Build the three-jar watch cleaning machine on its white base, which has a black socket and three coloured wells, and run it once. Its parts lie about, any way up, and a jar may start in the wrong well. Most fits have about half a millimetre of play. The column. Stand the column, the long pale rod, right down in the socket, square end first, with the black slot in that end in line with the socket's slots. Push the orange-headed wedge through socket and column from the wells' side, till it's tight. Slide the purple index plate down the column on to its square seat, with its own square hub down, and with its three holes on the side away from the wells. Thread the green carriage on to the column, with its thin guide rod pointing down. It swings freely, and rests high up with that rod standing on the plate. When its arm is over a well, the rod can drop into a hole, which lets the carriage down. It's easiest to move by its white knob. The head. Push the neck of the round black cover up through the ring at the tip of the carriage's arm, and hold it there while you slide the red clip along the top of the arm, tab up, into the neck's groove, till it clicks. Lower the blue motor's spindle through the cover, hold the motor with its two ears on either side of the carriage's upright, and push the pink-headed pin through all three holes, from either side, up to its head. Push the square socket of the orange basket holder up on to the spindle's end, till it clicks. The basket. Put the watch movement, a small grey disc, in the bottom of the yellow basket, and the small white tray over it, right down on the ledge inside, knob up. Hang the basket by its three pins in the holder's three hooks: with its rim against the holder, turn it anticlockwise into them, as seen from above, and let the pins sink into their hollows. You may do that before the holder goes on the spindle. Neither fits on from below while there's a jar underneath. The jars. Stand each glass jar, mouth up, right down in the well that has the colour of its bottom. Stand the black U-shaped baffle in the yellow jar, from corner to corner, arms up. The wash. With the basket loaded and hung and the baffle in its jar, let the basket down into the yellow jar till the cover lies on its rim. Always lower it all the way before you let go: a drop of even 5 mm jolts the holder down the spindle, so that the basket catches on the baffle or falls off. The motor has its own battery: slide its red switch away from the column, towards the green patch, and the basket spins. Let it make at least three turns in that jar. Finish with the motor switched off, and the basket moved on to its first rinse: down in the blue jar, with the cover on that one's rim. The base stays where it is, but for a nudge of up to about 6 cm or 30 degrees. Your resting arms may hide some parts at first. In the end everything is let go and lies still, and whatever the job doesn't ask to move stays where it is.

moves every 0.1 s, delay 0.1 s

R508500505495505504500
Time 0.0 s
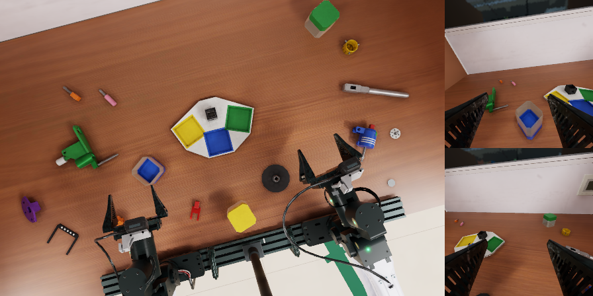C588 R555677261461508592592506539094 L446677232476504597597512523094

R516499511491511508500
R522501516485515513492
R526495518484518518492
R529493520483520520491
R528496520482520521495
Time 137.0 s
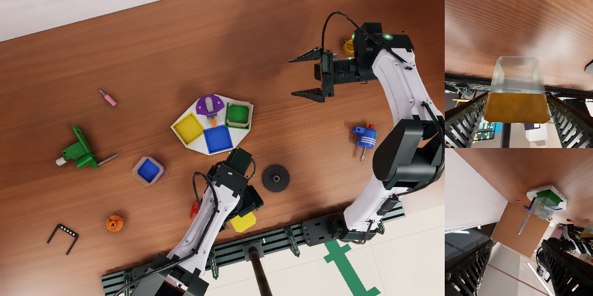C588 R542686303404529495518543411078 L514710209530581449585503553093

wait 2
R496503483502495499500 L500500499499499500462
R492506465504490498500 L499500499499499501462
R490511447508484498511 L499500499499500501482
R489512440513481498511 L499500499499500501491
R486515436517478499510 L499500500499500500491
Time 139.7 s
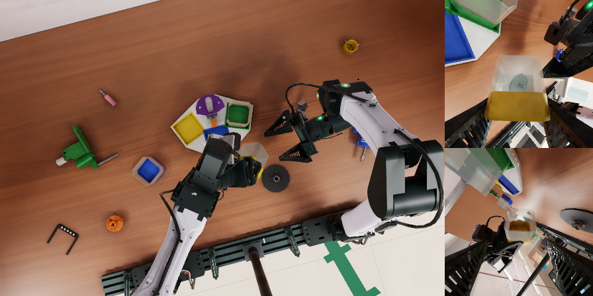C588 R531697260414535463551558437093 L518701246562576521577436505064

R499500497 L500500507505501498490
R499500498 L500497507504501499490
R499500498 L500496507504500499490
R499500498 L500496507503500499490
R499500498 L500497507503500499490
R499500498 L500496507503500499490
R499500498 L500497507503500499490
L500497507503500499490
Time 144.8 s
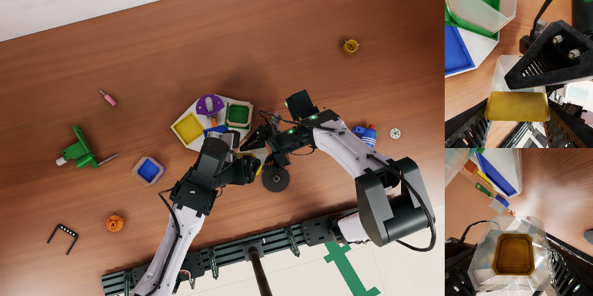C588 R516704252415537462553559440080 L518702248564573524575434501064

R498496499496501502500
R498496499497501502500
R498496499498501503500
R498496499498500503500
R499496499498500503500
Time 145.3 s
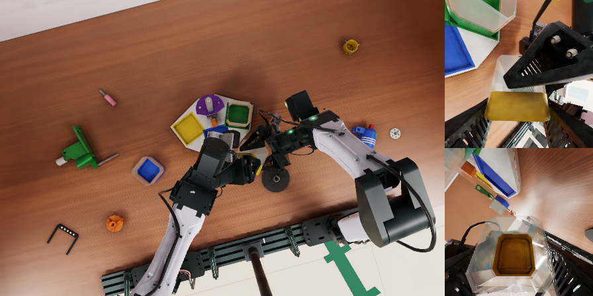C588 R516704252415537462553557438080 L518702248564573524575434501064

R499496500498500503500
R498496500498500503500
R498496500498500503500
R498496501
R498496501
R498496501
R498496501
R498496501
R498497501
R499498502
R499499502
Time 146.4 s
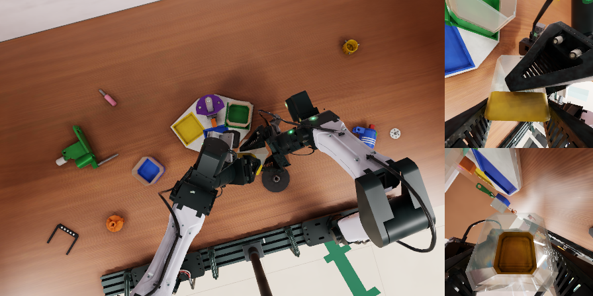C588 R516703252414535462552557436080 L518702248564573524575434501064

R499500502
R499500503
R499501502
R499501503
R500501502
R500501502
R499501503
R499501503
R499501503
R499501503500500500474
R500501502500500500474
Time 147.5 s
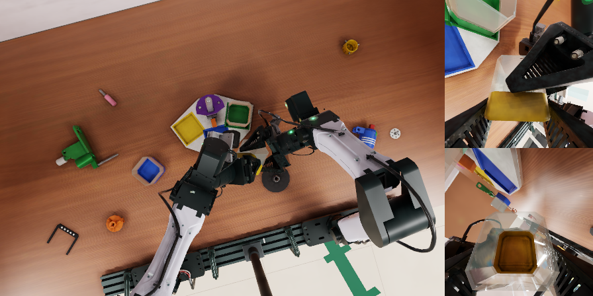C588 R516703251414534461552557436073 L518702248564573524575434501064

R500501503500500500488
R500502502500500499491
R500502502500500500491
R500502502500500500491
R500502502
R500502502
R500502502
R500502502
R500502502
R500502502
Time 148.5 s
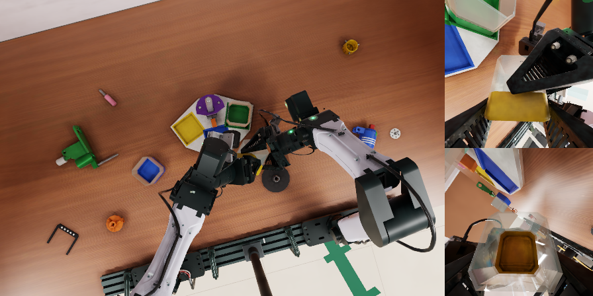C588 R515703252414534461551558437064 L518702248564573524575434501064

hold
hold
hold
hold
R500500500 L500500498499500500515
R500499500 L500501497499501500515
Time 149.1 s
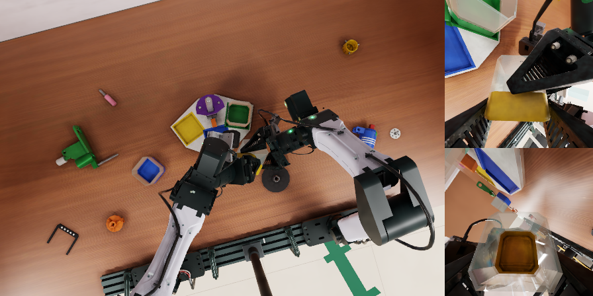C588 R515703252414534461551558437064 L518702248563574524576435501066

L500501497499501500510
R500498501 L499502496
R500497501 L490492494
R499497501 L481482493500500501500
R499497501 L476473492
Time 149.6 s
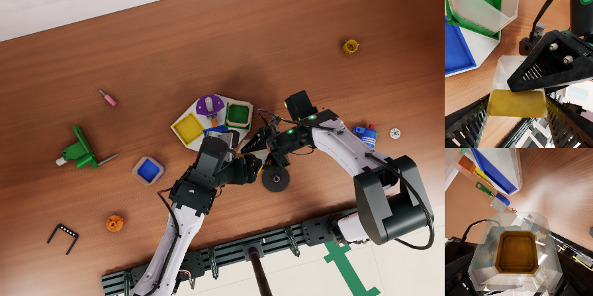C588 R515703252415534461552557436064 L516701248563574523576435503078

R499497501 L478467492504502499500
R499497501 L472471494506503502500
R499497501 L466477496507503505500
R493493483506502497490 L452483505512505511505
R487489465512504494490 L442486511516506516506
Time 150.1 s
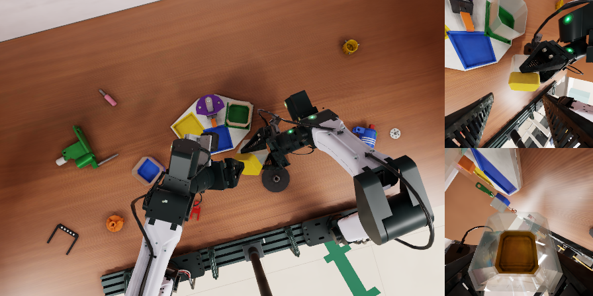C588 R515704252414535462552560438064 L503691246560576526578437503079

R481482442513506488490 L435490515518508520507
R477481436512509484490 L434491515519509522505
R474483452515513483490 L433496515518510523507
R472483472520516484490 L433502514516510523505
R475494501526515484490 L433502514515510524505
